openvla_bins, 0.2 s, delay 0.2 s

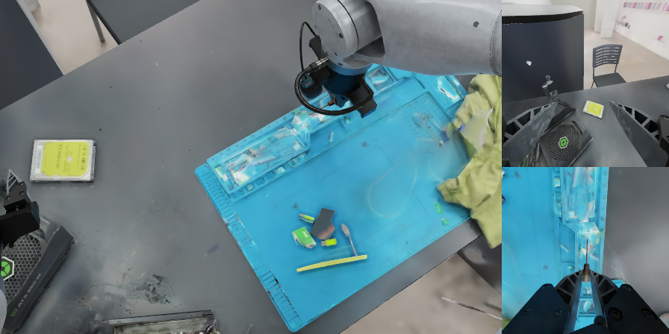R 136 -110 1002, 0 30 95, -53 -81 26, 9. L -311 30 711, -28 -55 79, 93 -35 9, 83. Camera 958, 0 -31 -95

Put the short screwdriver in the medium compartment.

128 128 127 128 128 128 0 128 128 128 128 128 128 253
